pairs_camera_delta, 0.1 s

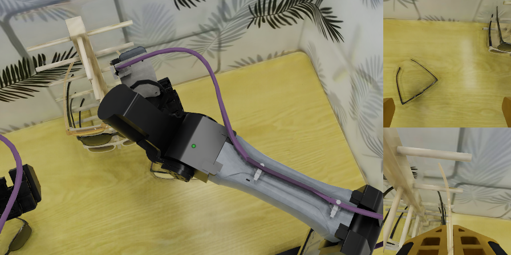R -91 -71 817, -29 -53 79, 92 -39 8, 1. L -312 98 746, -17 -16 97, 94 -33 11, 93. Camera 1056, 0 -30 -95

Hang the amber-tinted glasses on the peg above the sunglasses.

R: position x=-4 y=-4 z=+1 rotation rx=-0.8 ry=-0.4 rz=+1.1 grip=-1
